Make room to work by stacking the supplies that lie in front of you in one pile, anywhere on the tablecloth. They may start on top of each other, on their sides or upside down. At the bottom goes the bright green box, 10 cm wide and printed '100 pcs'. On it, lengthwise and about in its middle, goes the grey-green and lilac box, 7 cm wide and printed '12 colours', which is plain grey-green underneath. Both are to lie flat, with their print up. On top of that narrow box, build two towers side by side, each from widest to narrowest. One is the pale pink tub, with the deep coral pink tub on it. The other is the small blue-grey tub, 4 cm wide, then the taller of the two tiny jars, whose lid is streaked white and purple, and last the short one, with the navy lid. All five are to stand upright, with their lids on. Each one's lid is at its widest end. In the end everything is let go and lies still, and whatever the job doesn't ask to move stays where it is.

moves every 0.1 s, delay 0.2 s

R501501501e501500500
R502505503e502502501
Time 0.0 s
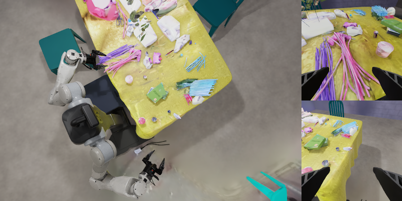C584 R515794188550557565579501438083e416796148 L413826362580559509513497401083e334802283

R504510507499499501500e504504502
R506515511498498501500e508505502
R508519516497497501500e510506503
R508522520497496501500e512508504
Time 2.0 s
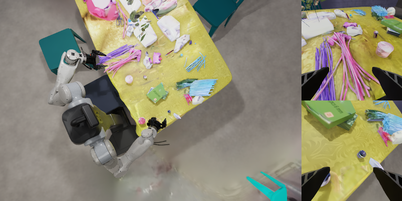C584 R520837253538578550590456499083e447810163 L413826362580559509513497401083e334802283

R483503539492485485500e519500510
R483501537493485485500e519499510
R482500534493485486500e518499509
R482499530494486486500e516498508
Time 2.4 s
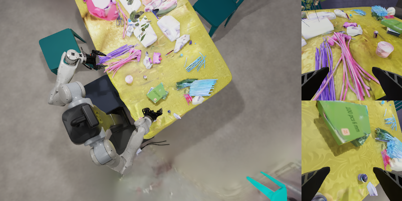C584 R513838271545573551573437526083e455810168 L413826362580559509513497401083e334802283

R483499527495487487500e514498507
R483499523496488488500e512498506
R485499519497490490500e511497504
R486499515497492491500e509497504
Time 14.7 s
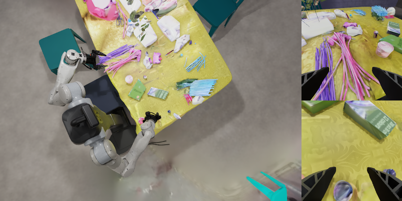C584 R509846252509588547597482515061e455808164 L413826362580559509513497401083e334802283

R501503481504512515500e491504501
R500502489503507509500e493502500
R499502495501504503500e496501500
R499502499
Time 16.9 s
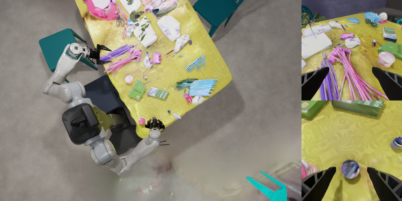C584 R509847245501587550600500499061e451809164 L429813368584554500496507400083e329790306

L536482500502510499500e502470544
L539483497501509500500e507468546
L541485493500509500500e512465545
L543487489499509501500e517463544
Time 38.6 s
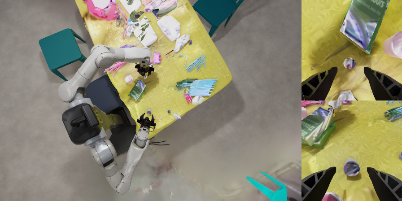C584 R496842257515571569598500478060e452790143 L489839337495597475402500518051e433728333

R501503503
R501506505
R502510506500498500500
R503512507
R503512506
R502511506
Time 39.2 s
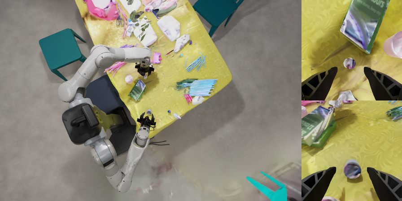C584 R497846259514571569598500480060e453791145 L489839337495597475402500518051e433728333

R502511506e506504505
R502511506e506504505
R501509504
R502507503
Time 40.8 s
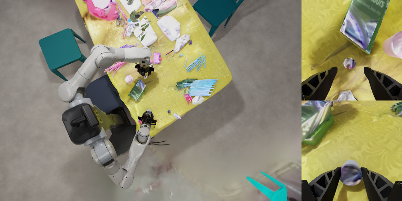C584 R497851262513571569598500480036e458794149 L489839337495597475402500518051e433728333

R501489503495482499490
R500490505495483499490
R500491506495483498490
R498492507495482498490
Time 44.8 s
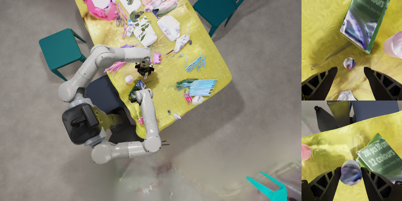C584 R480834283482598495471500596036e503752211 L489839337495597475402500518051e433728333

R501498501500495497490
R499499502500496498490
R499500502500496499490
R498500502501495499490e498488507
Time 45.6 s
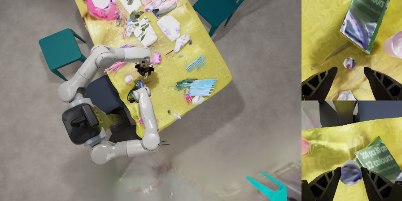C584 R479834285486599494459500591036e502745215 L489839337495597475402500518051e433728333

hold
hold
R498499504501492497490
R495500507502484496490
R492500509503481496490
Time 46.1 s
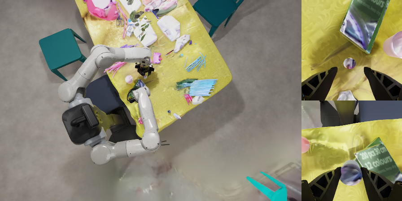C584 R479834285489599494455500589036e502744217 L489839337495597475402500518051e433728333

R493500509503482495490
R493499509503482496490
R493500508503482497490
R496500505502490498490
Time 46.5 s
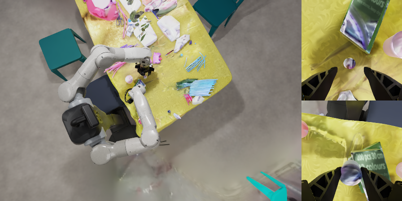C584 R476834290497600497429500571036e501743220 L489839337495597475402500518051e433728333

R495500504502491498490
R496500506503487497490
R494500505503488498490
R495500504502490499490
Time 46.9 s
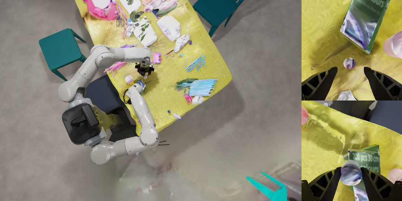C584 R474834292500600500420500560036e500743222 L489839337495597475402500518051e433728333

R496499505502490499490
R496499505503490498490
R495500504503492499490
R495500503502493500490
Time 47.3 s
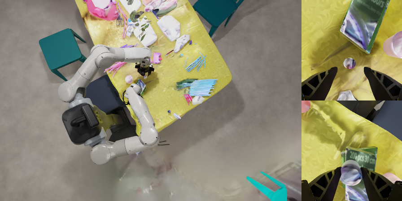C584 R473834294503600505411500546036e500743222 L489839337495597475402500518051e433728333

R497500503501493499490
R497500503501494499490
R496500503502494500490
R496500503502494500490
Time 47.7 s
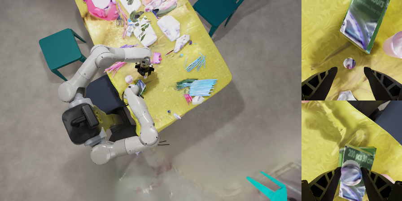C584 R472834295503600507407500537036e500743222 L489839337495597475402500518051e433728333

R497500502501495500490
R498500501501497500490
R498501501501497500490
R497501502501496500490
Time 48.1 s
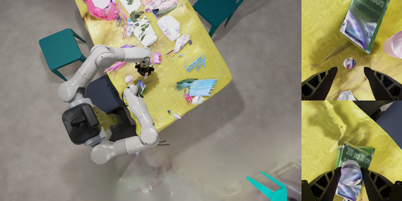C584 R471834296504599509405500531036e500743222 L489839337495597475402500518051e433728333

R498500502501496500490
R497500502501496500490
R497500502502496500490
R497500502502496500490
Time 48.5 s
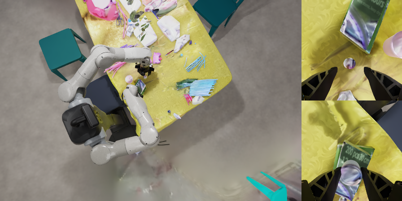C584 R471834297504599511403501525036e500744222 L489839337495597475402500518051e433728333

R498500501501496501490
R498500501501496501490
R499500501501497500490e499495501
Re499494502
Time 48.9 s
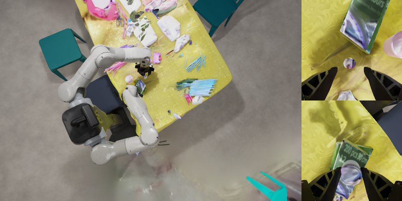C584 R470834298502599513402500519036e501744222 L489839337495597475402500518051e433728333

hold
hold
hold
R499506502499500500490
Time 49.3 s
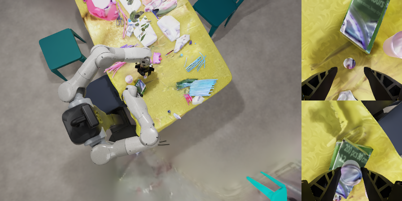C584 R470834298502599513402500519036e500743222 L489839337495597475402500518051e433728333

R499512502498500500490
R500514501498500501490
R500512500
R500511499e498500505
R499509499e498498505
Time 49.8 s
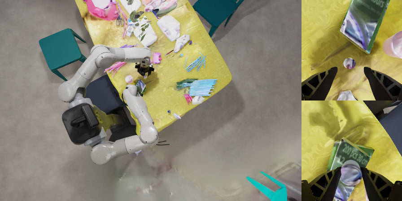C584 R469839299502599512402499518036e500745224 L489839337495597475402500518051e433728333

R502506500
R502504500
R500504499
R500503499499500500515
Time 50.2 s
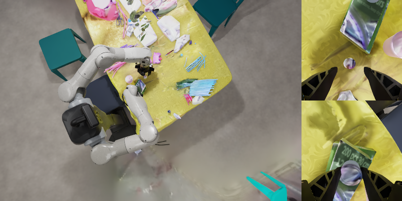C584 R470841299502599512402500518036e499745225 L489839337495597475402500518051e433728333

R500502499499500500515
R500501499499500500511
hold
hold
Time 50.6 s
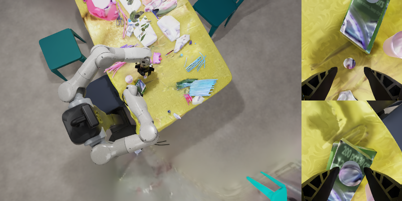C584 R470841299502599511402500518050e499745225 L489839337495597475402500518051e433728333

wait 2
R500494500
R500488500
R500485500
R501484500
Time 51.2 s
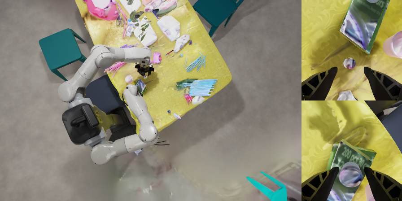C584 R469839298502599510402500518050e499743225 L489839337495597475402500518051e433728333

R504481492501500500532e501480490
R506479485501500500532e502476482
R509479478500500499519
R509479475
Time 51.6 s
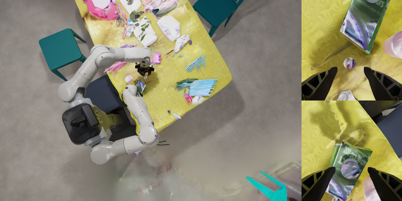C584 R470831294502599511402500518080e500737220 L489839337495597475402500518051e433728333

R508483479
R505487485
R502494492
R502498497
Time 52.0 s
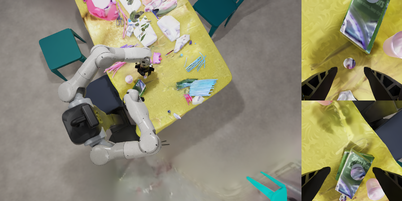C584 R473825287502599511402500518081e501732213 L489839337495597475402500518051e433728333

hold
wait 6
R502501498500503501500e501501498
R507506490497509503500e502502493
R514512479494517507500e503505487
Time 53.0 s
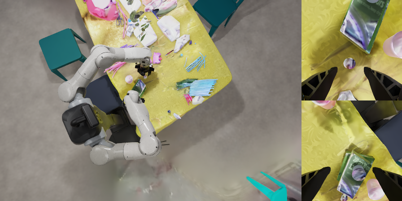C584 R474825286502599511402500519081e501732210 L489839337495597475402500518051e433728333

R519517470492525510500e504507481
R521520462489531511500e504509477
R520521456487534513500e503510475
R516521453486536514500e502511473
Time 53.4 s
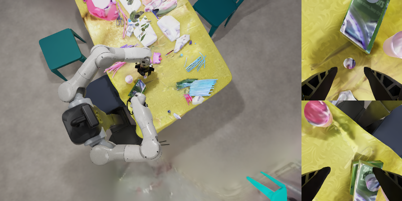C584 R480831274490600500414492551081e502734203 L489839337495597475402500518051e433728333

R512519452485536514500e501511472
R507517455486534515500e500511473
R504514460487532514500e499510475
R501510466489527512500e498508479
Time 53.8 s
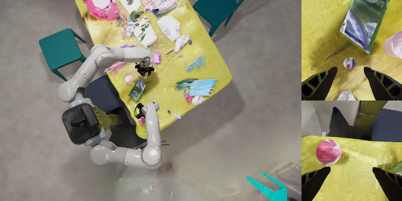C584 R485839253463593490459493591081e503738192 L489839337495597475402500518051e433728333

R499507475492520509500e498506484
R499504485495512505500e499504491
R499502494498504502500e500502497
hold
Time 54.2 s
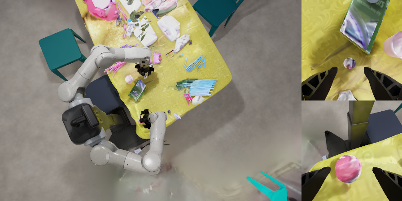C584 R485841244451587492483499598081e502740186 L489839337495597475402500518051e433728333

hold
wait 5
L500506498
L501512496
L501512496
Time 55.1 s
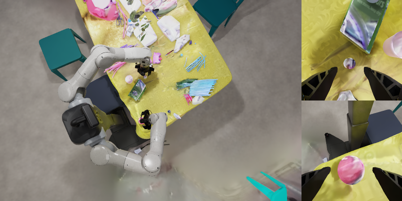C584 R485841244451587492483500599081e502740185 L489840337495597475402500518051e433728333

L502511497
L502512497
L502514495
L502509496
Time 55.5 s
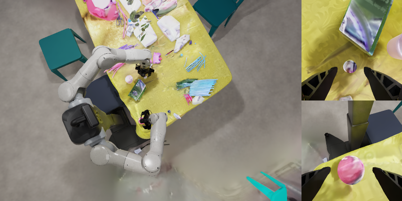C584 R485841244451587492483500599081e502740185 L489846336495597475402499518051e435731332

L501509497
L501511498
L500511498
L501507499
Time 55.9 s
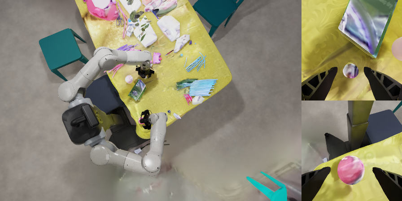C584 R485841244451587492483500599081e502740185 L489850334495597475402499518051e436734332

L501505500
L501503500
L501502500500500499466e504499495
L501501500500500499466e504498495
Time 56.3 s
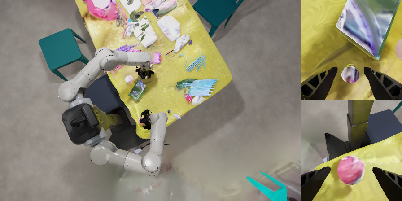C584 R485841244451587492483500599081e502740185 L489852334495597475402499518051e436735332

L499500500500500500480
L500500499500500500489
L500500499500500500489
L500500499500500500489
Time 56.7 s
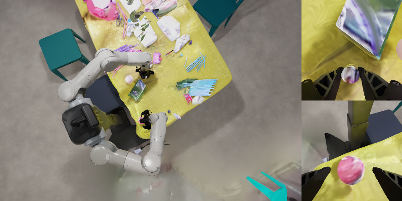C584 R485841244451587492483500599081e502740185 L490852334496597474402500518028e437734331

L501495499
L501490500
L498480495
L494472490
L490463483
L487459478
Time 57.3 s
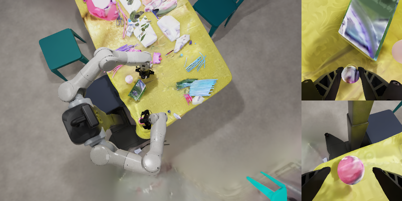C584 R485841244451587492483500599081e502740185 L489844332496597475402500518028e435727330

L488460477
L488464480
L491473485
L494481489
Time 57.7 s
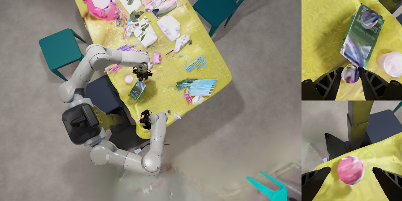C584 R485841244451587492483500599081e502740185 L484827323496597475402500518028e428713327

L496491495
L499497499
hold
hold
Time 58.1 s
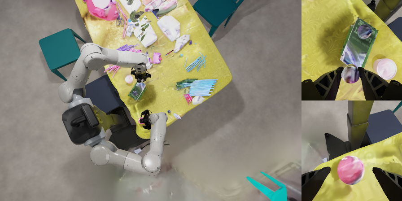C584 R485841244451587492483500599081e502740185 L483823321496597475402500518028e426709326

hold
L497500494e498499500
L491500478499499501490e494494500
L483498461e489489500
L477497454e485486500
L475496459500502500490e486487500
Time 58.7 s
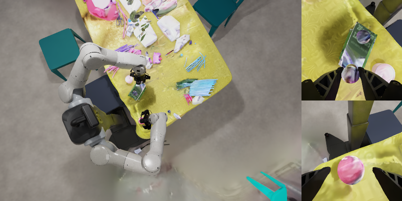C584 R485841244451587492483500599081e502740185 L480823313495597474401500516028e424707326

L481497473e490491500
L492499488e495496500
L499500498
hold
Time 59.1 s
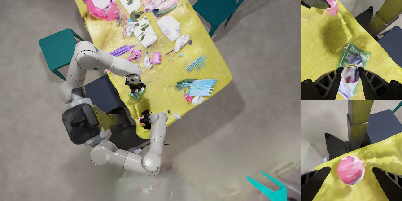C584 R485841244451587492483500599081e502740185 L473822301495597474402499518028e420703326

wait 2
L497504497
L494508494
L493509494
L494510495499500500490
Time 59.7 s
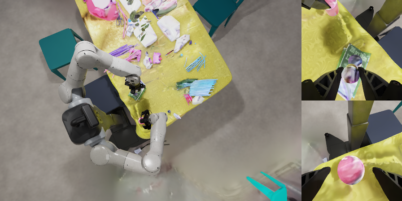C584 R485841244451587492483500599081e502740185 L472823300495596474402500518028e420704326

L494513496
L493514496
L495510498
L497508499
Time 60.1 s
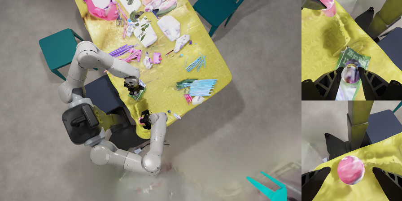C584 R485841244451587492483500599081e502740185 L470828298496596473402501518028e422705327

L499509501
L499509501
L500508501
L500505501
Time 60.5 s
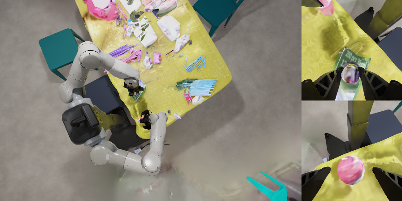C584 R485841244451587492483500599081e502740185 L470831298496596473402501518028e423707327

L499504501
L500502501500500501515
L499501501500500501515
L500501501500500500510
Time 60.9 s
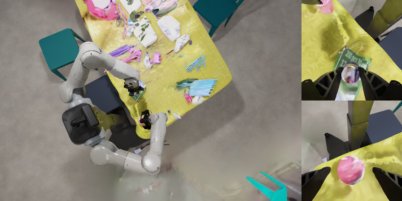C584 R485841244451587492483500599081e502740185 L470832298495596473402500518037e424708327

hold
hold
hold
L499494500
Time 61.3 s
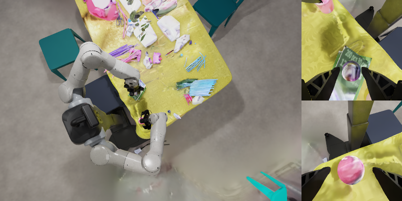C584 R485841244451587492483500599081e502740185 L470832298495596473402500518042e423707327

L499488501
L501484502
L501484501
L499483504499500500540
L497483508499500500540
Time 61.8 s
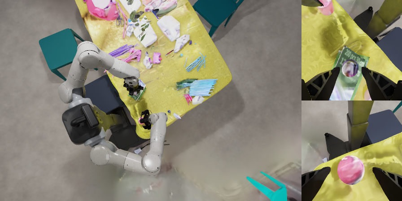C584 R485841244451587492483500599081e502740185 L469826299495596473402500518049e420705327

L499490507500500500526
L500497502500500500506
hold
hold
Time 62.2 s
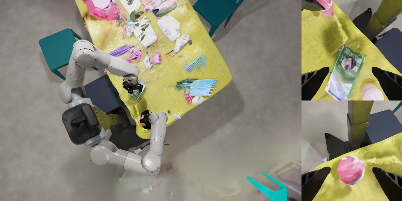C584 R485841244451587492483500599081e502740185 L469823301495596473402500518082e416704329

L499509520500493499500e494506511
L488533562500479498500e482520534
L466556590502469500500e471533547
L458551572502475503500e474529537
L477524529500489502500e488514515
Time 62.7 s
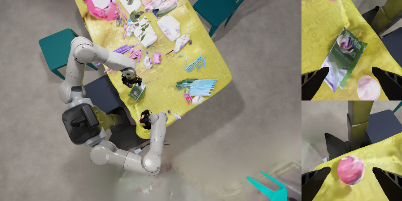C584 R485841244451587492483500599081e502740185 L460838326503597474401500489082e412709337

L497504507
hold
hold
hold
